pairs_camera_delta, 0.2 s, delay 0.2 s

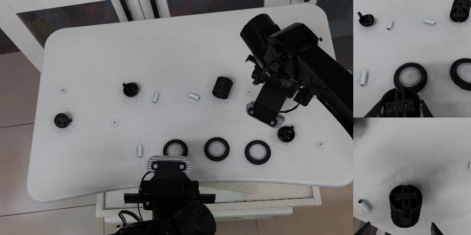R 238 -70 866, 33 13 94, -79 -50 35, 55. L -11 108 823, 3 -59 80, 100 1 -4, 36. Camera 849, -13 -40 -90

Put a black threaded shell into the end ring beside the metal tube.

R: position x=+0 y=+0 z=+0 rotation rx=-0.1 ry=+0.0 rz=+0.0 grip=+1 | L: position x=+3 y=-13 z=+4 rotation rx=+0.5 ry=+0.7 rz=+0.0 grip=-36
